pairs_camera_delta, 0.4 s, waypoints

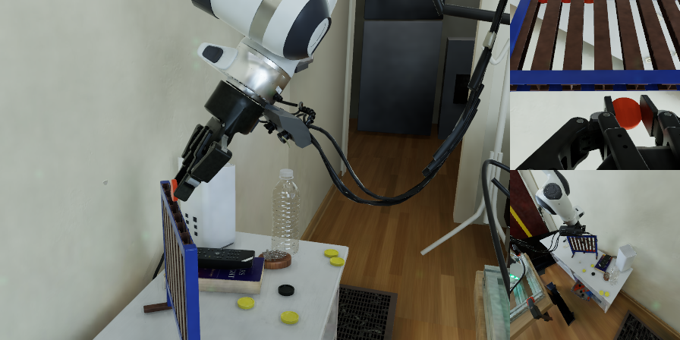R -106 26 734, -55 83 9, 28 29 -91, 31. Camera 524, 0 -95 -30

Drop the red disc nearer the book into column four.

position x=-1 y=+9 z=+5 rotation rx=+0.1 ry=+0.4 rz=-0.1 grip=-30
